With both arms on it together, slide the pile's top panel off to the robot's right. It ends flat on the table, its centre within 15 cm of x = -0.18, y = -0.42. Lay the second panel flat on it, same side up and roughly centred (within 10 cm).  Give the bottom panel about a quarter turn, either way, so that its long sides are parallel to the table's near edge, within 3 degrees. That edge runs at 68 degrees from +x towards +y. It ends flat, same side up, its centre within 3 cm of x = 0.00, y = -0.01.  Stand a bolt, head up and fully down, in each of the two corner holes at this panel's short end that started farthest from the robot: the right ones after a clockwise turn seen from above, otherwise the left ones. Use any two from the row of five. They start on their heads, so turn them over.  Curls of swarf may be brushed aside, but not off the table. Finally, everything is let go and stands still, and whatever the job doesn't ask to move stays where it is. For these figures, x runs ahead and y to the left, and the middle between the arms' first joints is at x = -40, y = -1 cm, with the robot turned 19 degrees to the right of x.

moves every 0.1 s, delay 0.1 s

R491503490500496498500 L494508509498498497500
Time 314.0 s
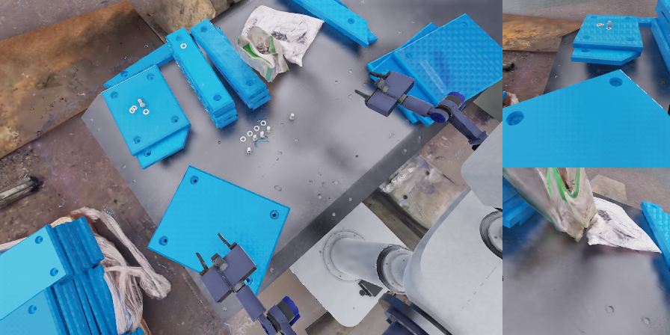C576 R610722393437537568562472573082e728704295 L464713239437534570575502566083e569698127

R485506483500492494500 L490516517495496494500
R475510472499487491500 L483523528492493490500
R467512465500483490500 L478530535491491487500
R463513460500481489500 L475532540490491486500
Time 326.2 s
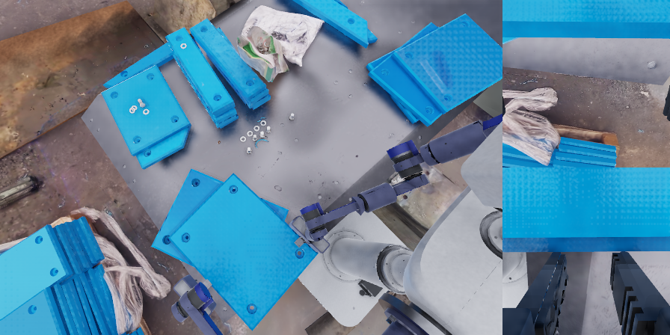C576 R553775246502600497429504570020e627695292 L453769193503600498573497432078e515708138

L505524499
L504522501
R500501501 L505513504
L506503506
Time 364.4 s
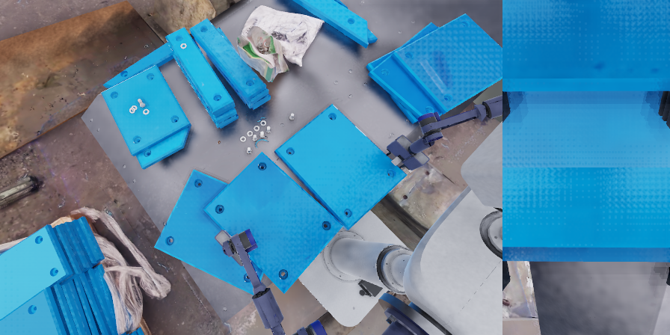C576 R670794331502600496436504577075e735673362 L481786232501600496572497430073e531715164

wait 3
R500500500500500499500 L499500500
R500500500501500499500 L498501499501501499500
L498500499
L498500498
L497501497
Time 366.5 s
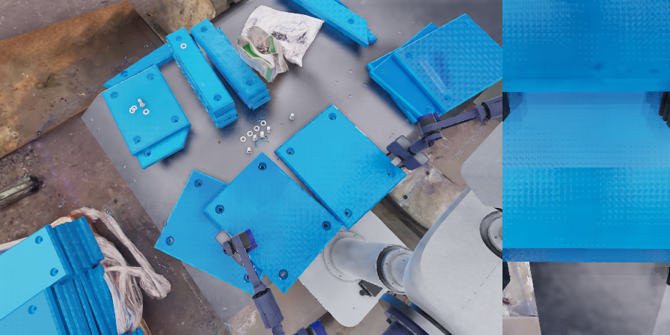C576 R670794331503600497436504577075e735673362 L481786232500600496572497430074e532716165

L507499505
L507499506
L508499507
L508499506
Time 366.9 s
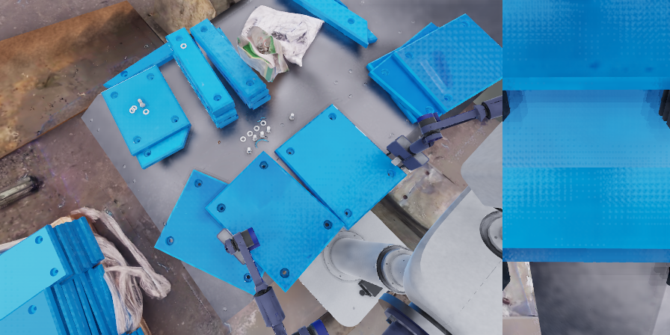C576 R670794331503600497436504577075e735673362 L483786234500600496571497430074e532716166

L509500507
L510501508
L511501509
L511501510
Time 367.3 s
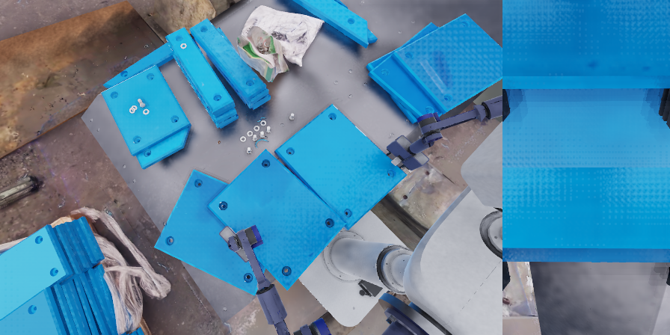C576 R670794331503600497436504577075e735673362 L485786236499600495571497430074e534716167

L513501511
L516501512
L517501513
L516500513501501498500
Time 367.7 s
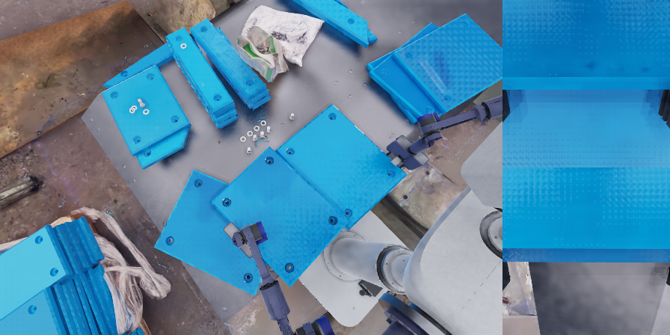C576 R670794331503600497436504577075e735673362 L490786240500600496571497429073e536716169

L515500513
L516500515
R507495505 L517500516501502499500
R513489511 L518499517
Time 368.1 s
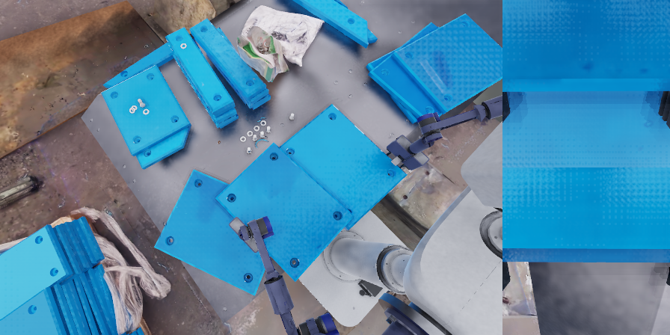C576 R670794331502600497436504577075e735672363 L495786245500600496570497429073e538716172

R508473507 L518499517
R503460504 L519500518501502499500
R494451506 L521500519501503499500
R487446508 L521499520
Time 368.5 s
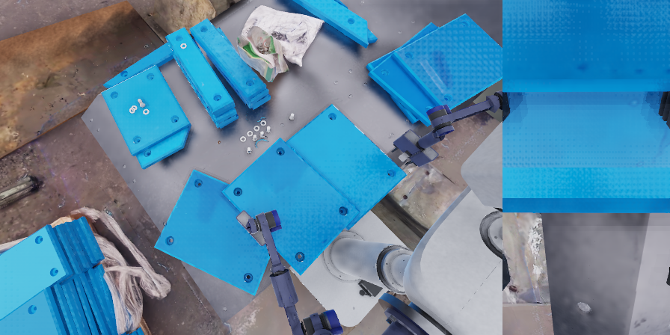C576 R671780333502600496436504577075e737664367 L502786251500600496569497428074e540715176

R467466513 L520499520501502499500
R450486517 L521499520
R441497517 L521499520500502499500
R500500500 L500500500500500500500
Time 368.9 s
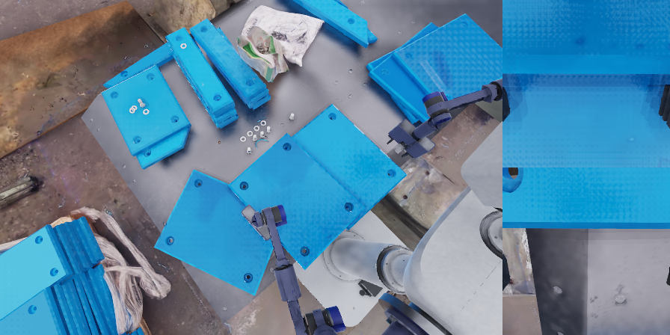C576 R656768338502600496436504576075e732665371 L506786256500600495568497427074e542715180

R500500500 L500500500500500500500
R490501506 L510502504
R490499503
hold
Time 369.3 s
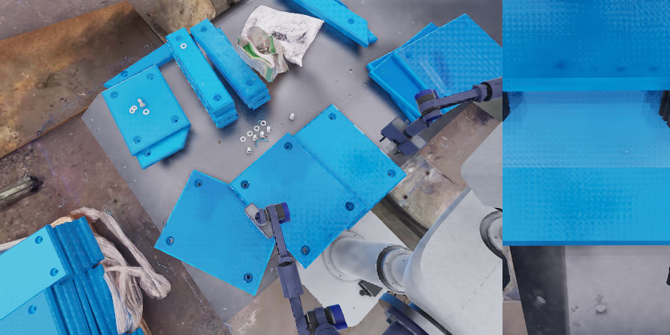C576 R651768340501600497436503577075e729669371 L508787257500600494567496426074e543715181

hold
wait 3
L499501499501500499500
L498502499
L498502498502500499500
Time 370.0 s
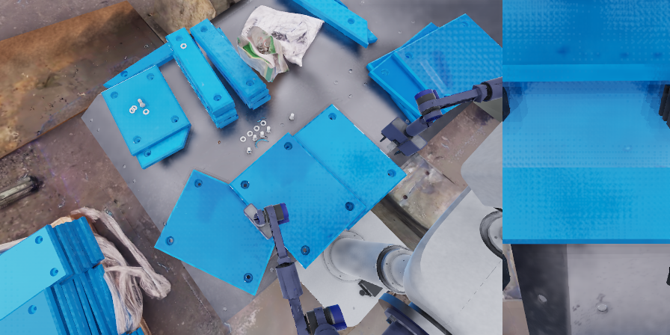C576 R652768340502600497436504577075e729669371 L507787257501600495567496426074e543715181

L499501498503501498500
L499501498
hold
hold
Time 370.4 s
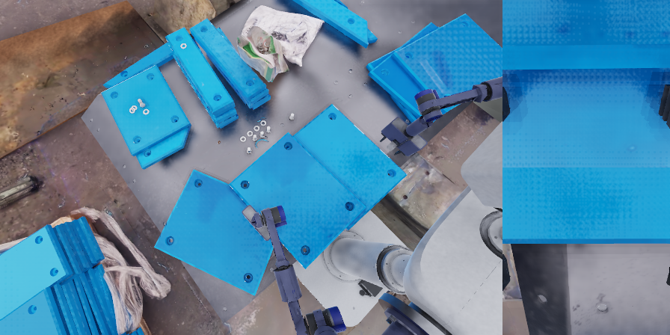C576 R652768340502600497436504577075e728669371 L507787256502600498567497426074e542715179

hold
R487500503 L502500502
R474499507 L504500503
R457501511 L504499504
R445504515 L503499504
